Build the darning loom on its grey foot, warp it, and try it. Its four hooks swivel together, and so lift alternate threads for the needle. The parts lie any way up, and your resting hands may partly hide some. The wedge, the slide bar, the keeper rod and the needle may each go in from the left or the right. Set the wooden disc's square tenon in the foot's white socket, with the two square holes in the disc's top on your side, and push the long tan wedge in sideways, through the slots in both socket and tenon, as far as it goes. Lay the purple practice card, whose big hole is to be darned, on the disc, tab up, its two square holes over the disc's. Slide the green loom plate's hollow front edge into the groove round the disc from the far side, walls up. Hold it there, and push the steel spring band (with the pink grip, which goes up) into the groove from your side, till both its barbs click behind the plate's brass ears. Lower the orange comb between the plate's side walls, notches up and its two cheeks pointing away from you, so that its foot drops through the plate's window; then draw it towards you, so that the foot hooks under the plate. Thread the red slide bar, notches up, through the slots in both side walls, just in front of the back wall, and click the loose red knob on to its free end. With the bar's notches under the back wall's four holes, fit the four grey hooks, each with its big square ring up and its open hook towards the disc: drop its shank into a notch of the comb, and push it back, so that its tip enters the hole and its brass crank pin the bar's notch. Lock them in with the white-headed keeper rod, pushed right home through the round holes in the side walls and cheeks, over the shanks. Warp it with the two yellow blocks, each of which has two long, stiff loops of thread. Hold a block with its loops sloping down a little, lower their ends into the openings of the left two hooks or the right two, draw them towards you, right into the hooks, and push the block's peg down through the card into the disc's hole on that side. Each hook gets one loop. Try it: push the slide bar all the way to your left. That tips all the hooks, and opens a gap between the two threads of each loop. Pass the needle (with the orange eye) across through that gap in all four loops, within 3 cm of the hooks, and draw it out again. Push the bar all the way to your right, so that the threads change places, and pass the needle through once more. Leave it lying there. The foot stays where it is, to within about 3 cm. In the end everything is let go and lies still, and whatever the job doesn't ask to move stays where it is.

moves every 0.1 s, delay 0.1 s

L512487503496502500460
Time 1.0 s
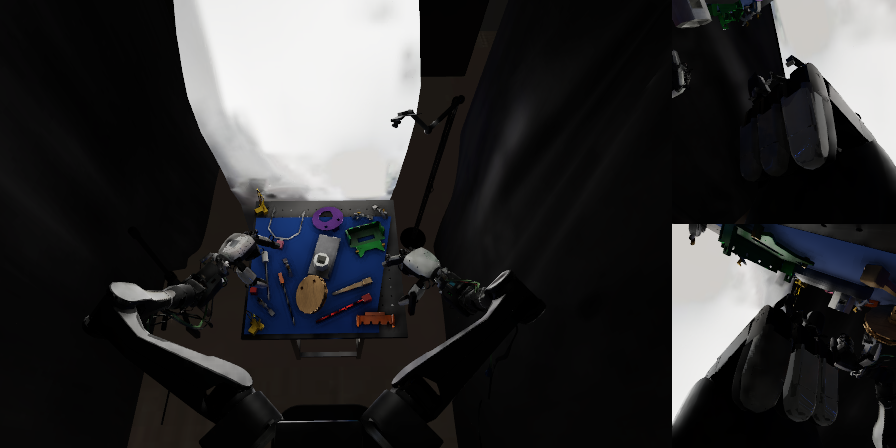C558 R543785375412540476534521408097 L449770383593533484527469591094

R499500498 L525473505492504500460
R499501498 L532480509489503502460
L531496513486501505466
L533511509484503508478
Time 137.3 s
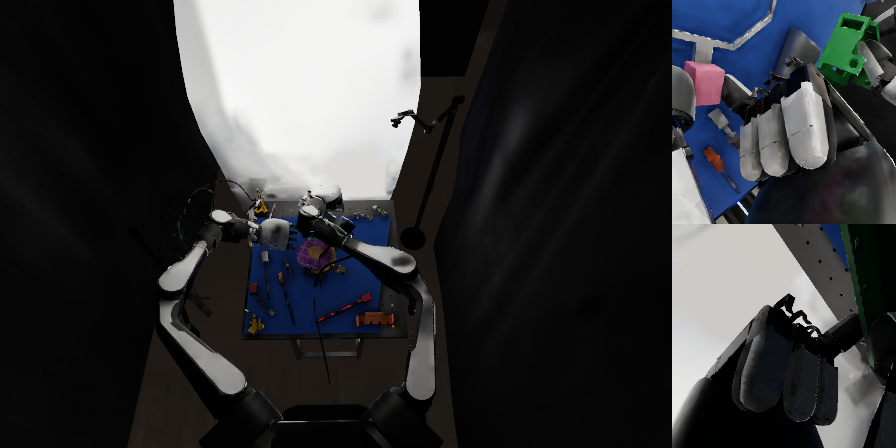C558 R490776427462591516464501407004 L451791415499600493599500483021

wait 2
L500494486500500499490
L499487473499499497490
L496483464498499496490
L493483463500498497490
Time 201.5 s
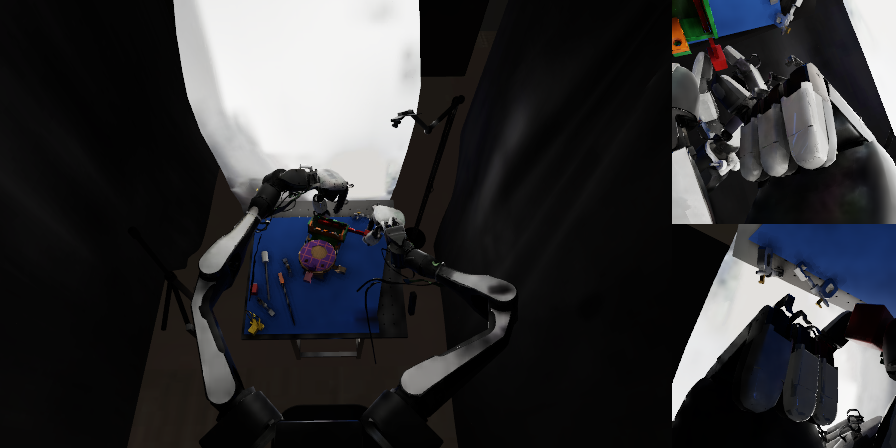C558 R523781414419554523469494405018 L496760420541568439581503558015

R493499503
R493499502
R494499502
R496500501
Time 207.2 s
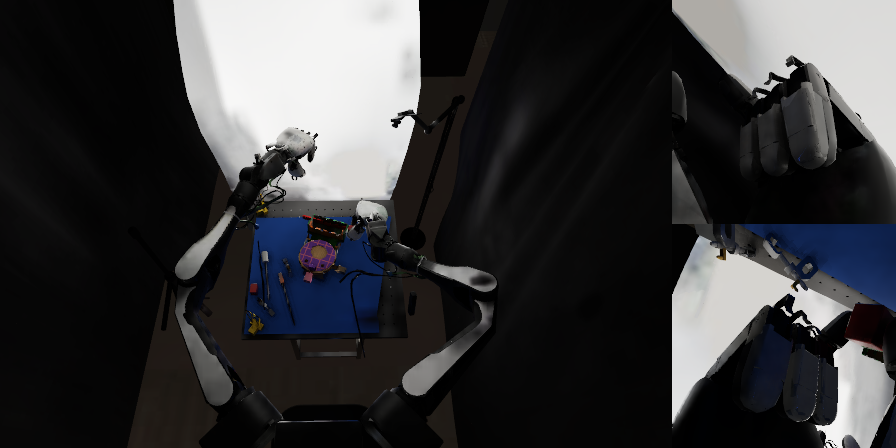C558 R511780418419554523469493405018 L473738452562578499544466583029

L458502507507491504500
L458503505507491505500
L458502503507492505500
L462502502507494506500
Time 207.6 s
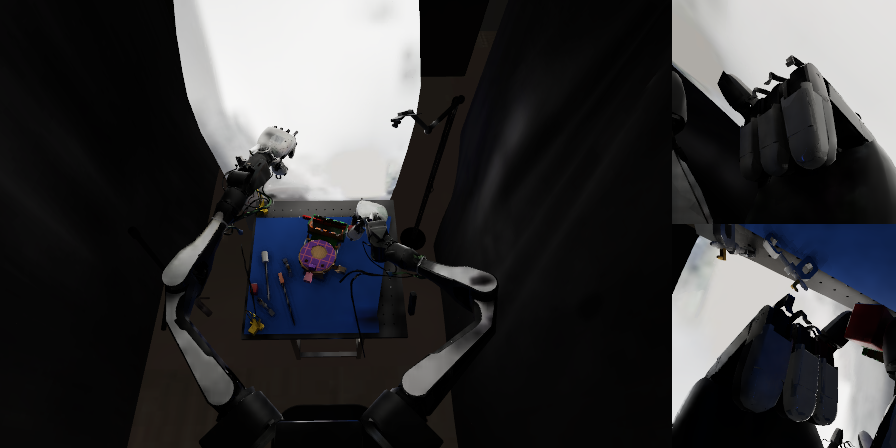C558 R511780418419554523469493405018 L458739455557581514537460584029

L463504496508496506500
L461507492509499509500
L463508490508500508500
L468513483506504509500
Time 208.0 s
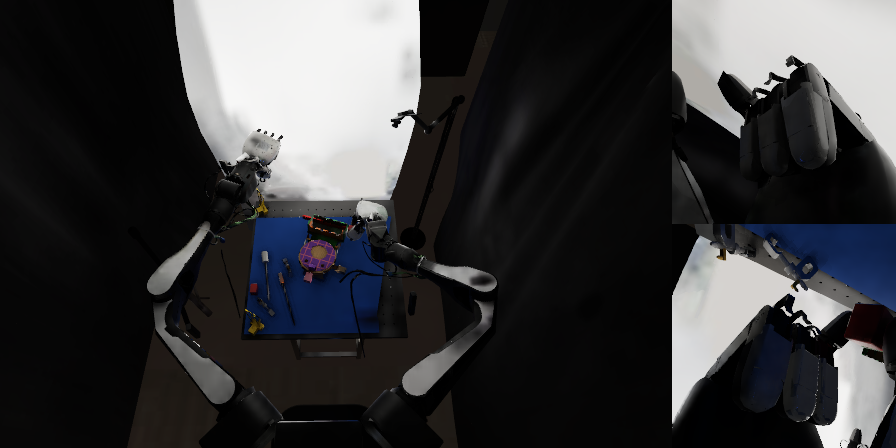C558 R511780418419554523469493405018 L446741453549584525539454580029

L473517477505508511500
L478522473502512513500
L480524471500512515500
L483522475499510513500
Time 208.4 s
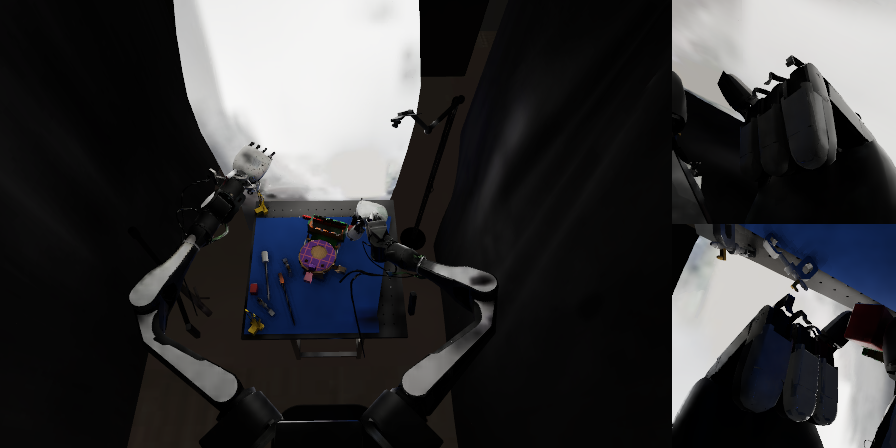C558 R511780418419554523469493405018 L439748444541589522554457572029

L487521475498509510500
L490522474498510509500
L491521475497509508500
L492521473496509508500
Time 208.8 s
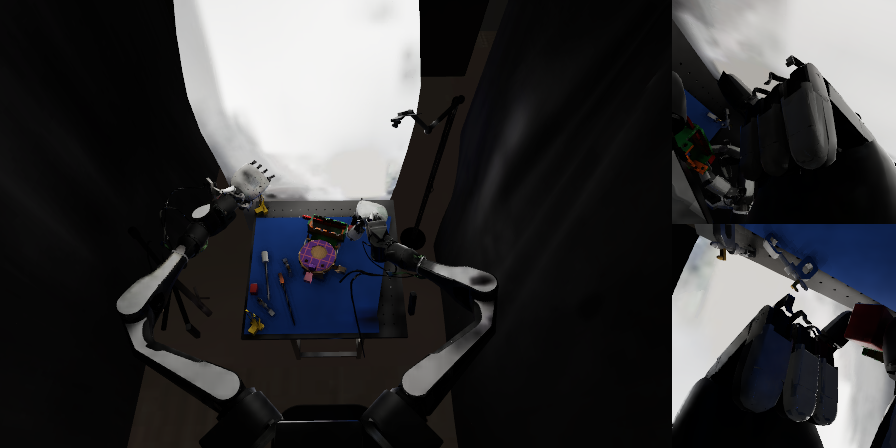C558 R511780418419554523469493405018 L436757434532594514568467565029

L492521472496510508500
L494520473496510507500
L494520473496510507500
L495521470495511506500
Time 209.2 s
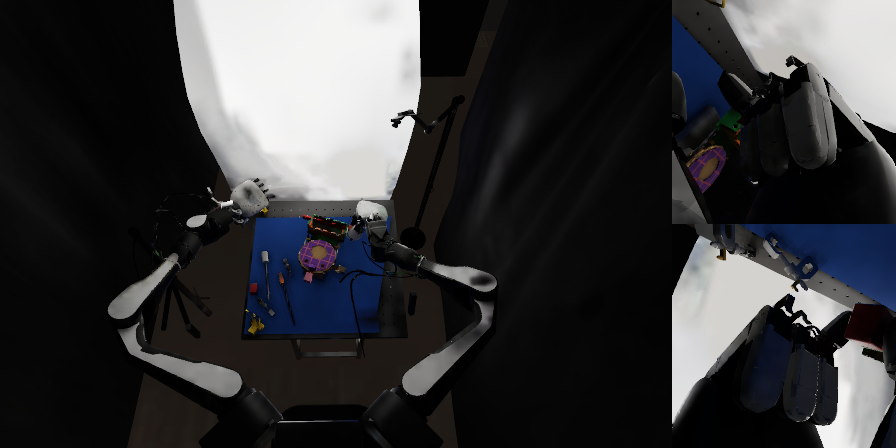C558 R511780418419554523469493405018 L434765424524597506579477556030

L496520472495510506500
L497519472494510505500
L498519469494511505500
L498517472495511505500
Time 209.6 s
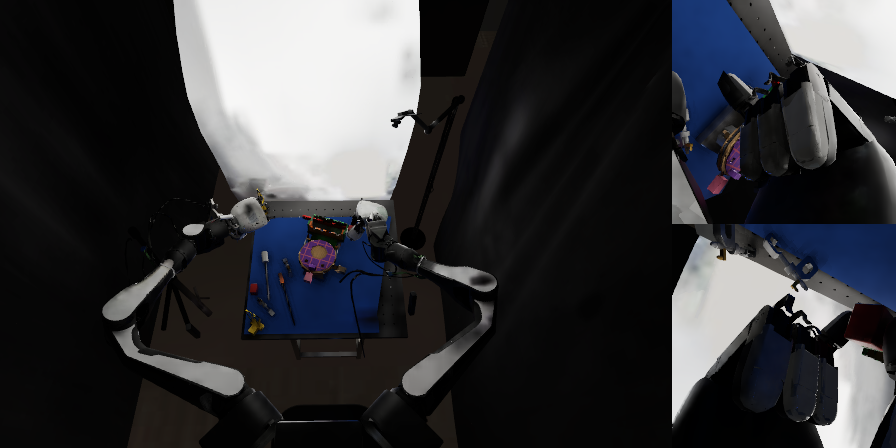C558 R511780418419554523469493405018 L433772413517598495588487545030

L499517471494511504500
L500518469493511503500
L500517471493510503500
L500516470493511502500
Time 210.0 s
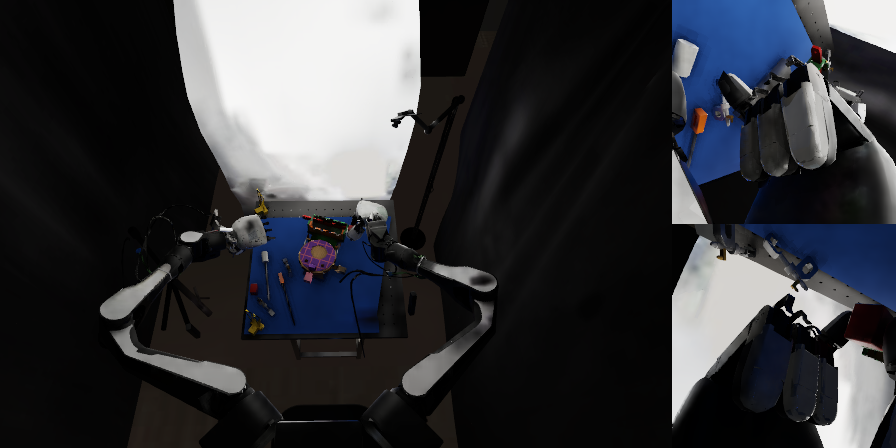C558 R511780418419554523469493405018 L433779402511598485595494532030

L501516468492512502500
L501514471492510501500
L502513471492510501500
L502512471492510500500
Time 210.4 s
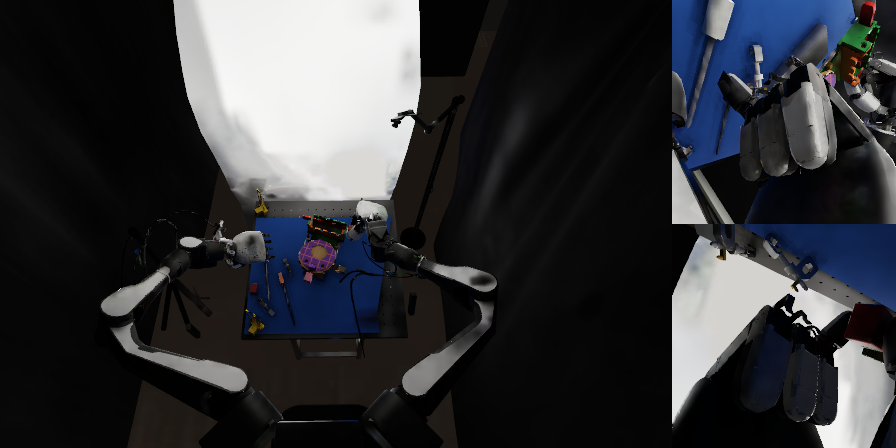C558 R511780418419554523469493405018 L433785391506596474598499519030

L502511473493510500500
L500507483496506500500
L500506486496505500500
L501505486496505500500
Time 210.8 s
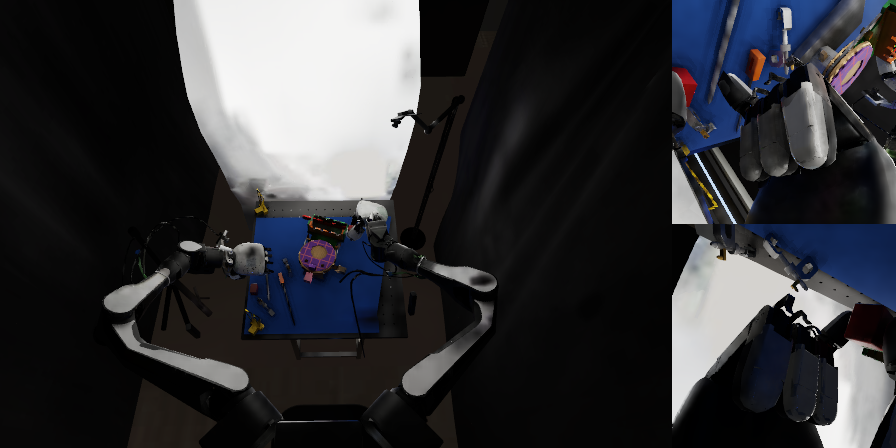C558 R511780418419554523469493405018 L434788382503594467600500509030

L502505487496505499500
L501504489496504499500
L500504490497503500500
L500503492498502500500
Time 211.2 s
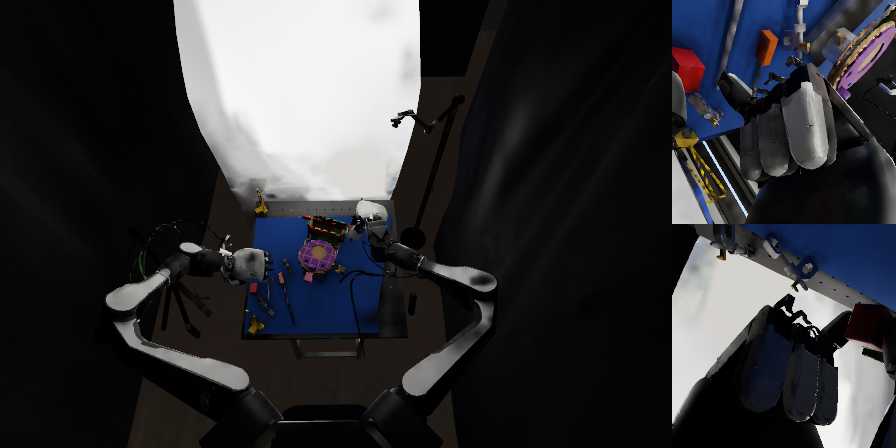C558 R511780418419554523469493405018 L434789378502593462600499503030

L500503492498502500500
L501503492497503500500
L501503492497503500500
L501502496
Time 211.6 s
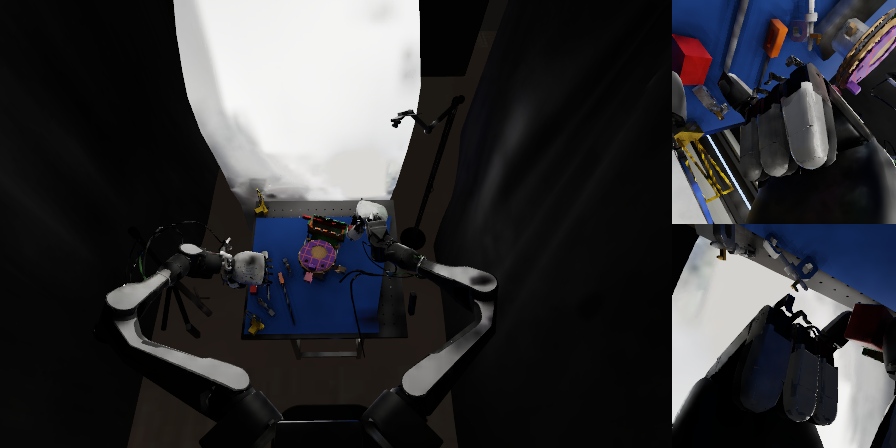C558 R511780418419554523469493405018 L434790375501591459600499500030

hold
hold
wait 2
L499507499500500499500
L500514499
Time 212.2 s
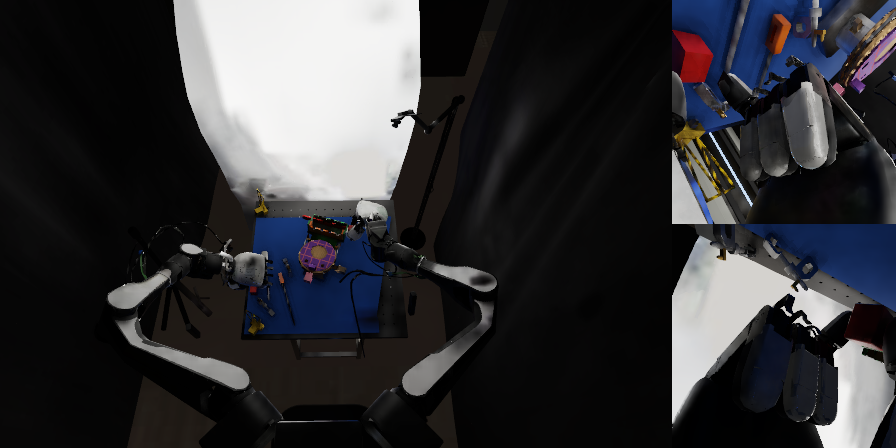C558 R511780418419554523469493405018 L434791375501591459600499500030

L500517498
L501515498
L500512499
L500510499
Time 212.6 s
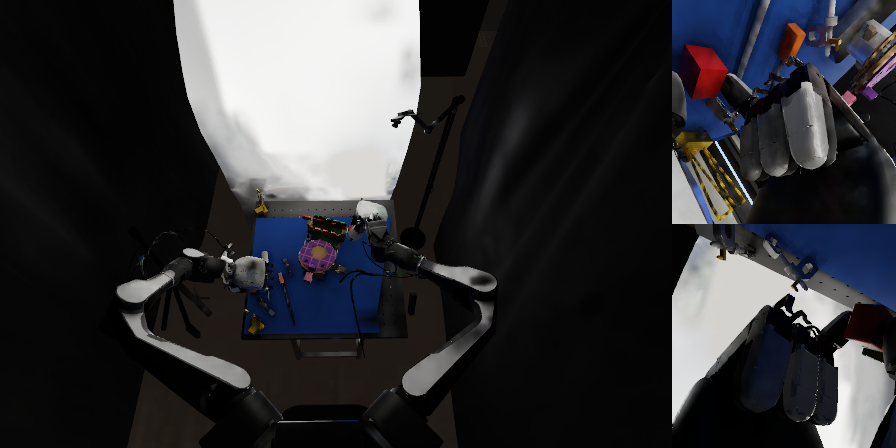C558 R511780418419554523469493405018 L434797374501591459600499500030

L500507500
L501505500
L501503500
hold
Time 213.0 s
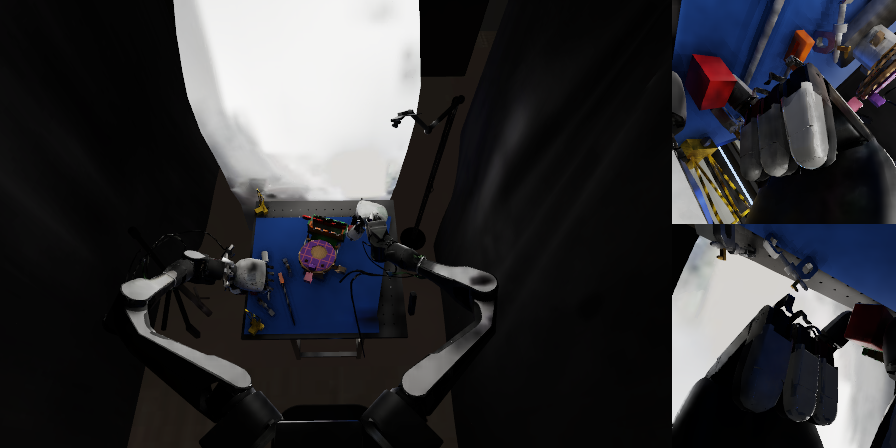C558 R511780418419554523469493405018 L434799374501591458600499500030

L500501501499500500469
L500500501499500499469
L500500501500500500482
L500500500500500500485
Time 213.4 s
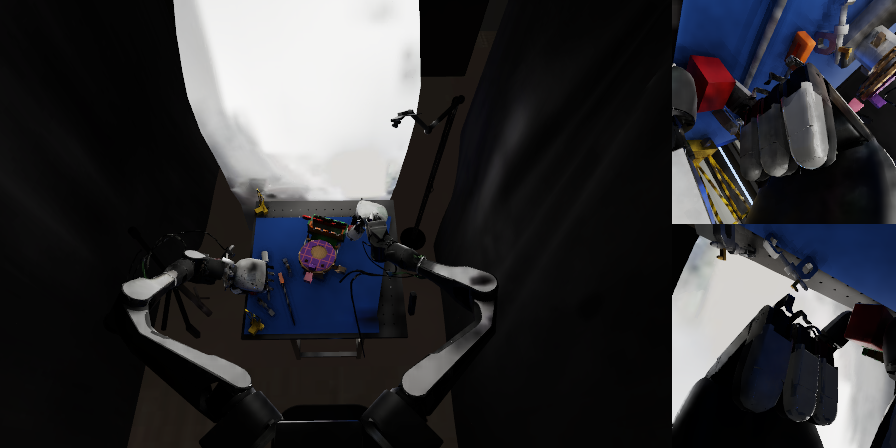C558 R511780418419554523469493405018 L434799374501591458600498500019

L500500500500500500485
L500500499500500500485
L500491500
L501482501
L499477502
L498476502
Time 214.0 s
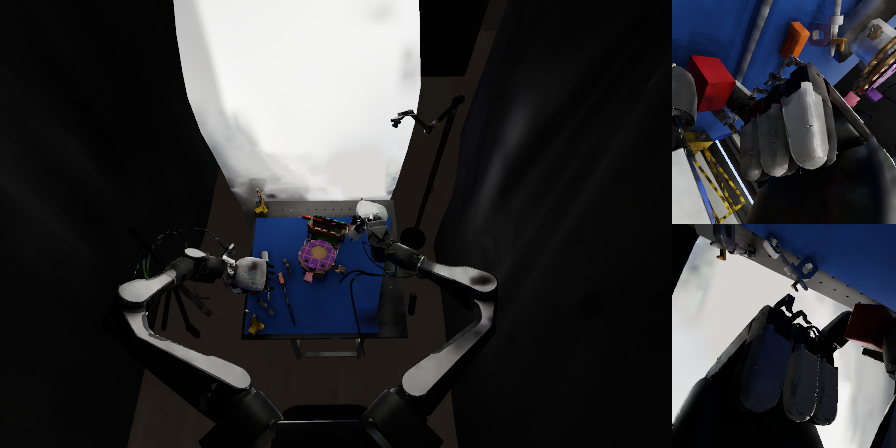C558 R511780418419554523469493405018 L435794374501590457600498499019

L498485501
L499493502
L499498501
hold
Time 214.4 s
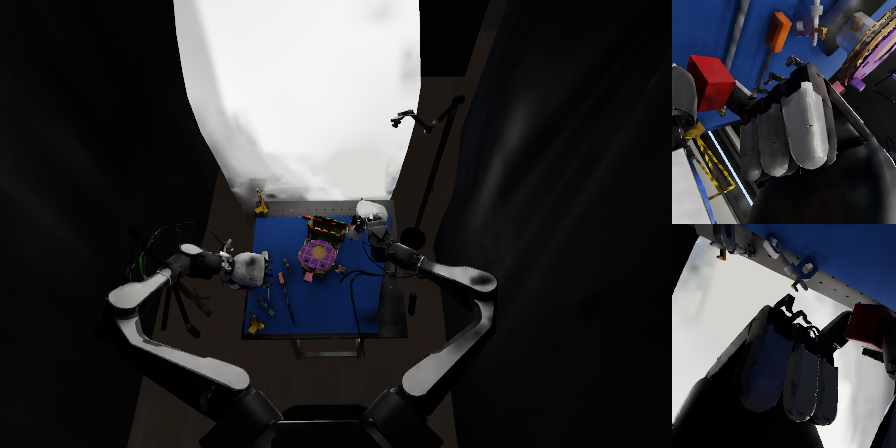C558 R511780418419554523469493405018 L434790375501591458600498500019

hold
L504495513503496499490
L509490526505492498490
L513486534507489497490
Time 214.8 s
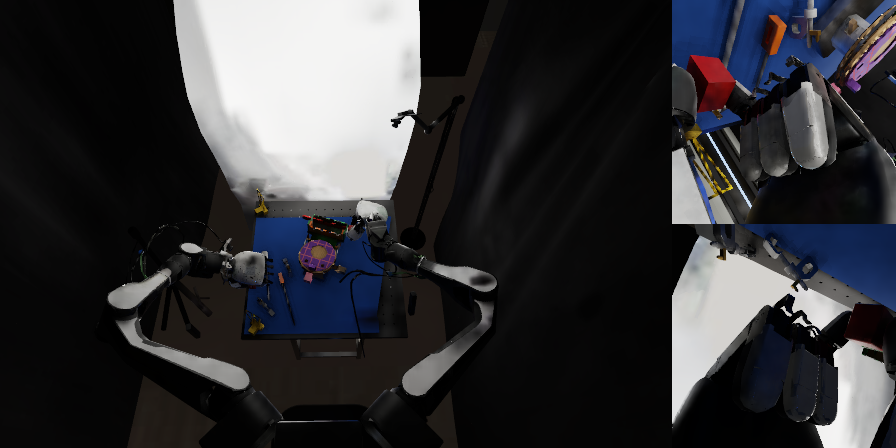C558 R511780418419554523469493405018 L436788379504592461600497504019

L509491522505493498490
L509494522504493498490
L510495529504491497490
L512494536506488496490
